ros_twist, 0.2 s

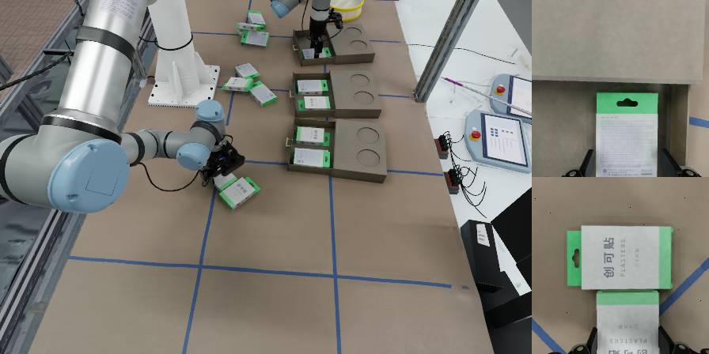R 212 -481 18, -2 2 -100, -70 -71 0, 72. L 550 241 27, 0 -1 -100, 19 -98 1, 78. Camera 410 -1151 985, -3 57 -82, 100 6 0

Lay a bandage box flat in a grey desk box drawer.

right_twist: {linear: {x: -0.012, y: 0.012, z: 0.068}, angular: {x: 0.00, y: 0.00, z: 0.00}}
right_gripper: {position: 0.072}
left_twist: {linear: {x: -0.023, y: 0.019, z: 0.128}, angular: {x: 0.00, y: 0.01, z: -0.04}}
left_gripper: {position: 0.080}
